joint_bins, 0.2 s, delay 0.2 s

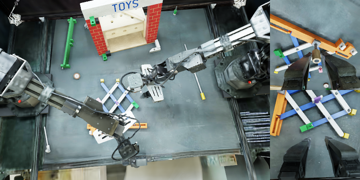R joints 5 9 27 9 24 -14, -54 -19 72, -11 49 -86, 98 22 0, 29. L joints -28 22 0 6 73 32, -175 89 73, 13 4 -99, -44 90 -3, 17. Camera -290 14 818, 32 -2 -95, -8 -100 -1

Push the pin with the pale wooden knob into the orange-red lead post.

128 128 128 128 128 128 122 128 128 128 128 128 128 16
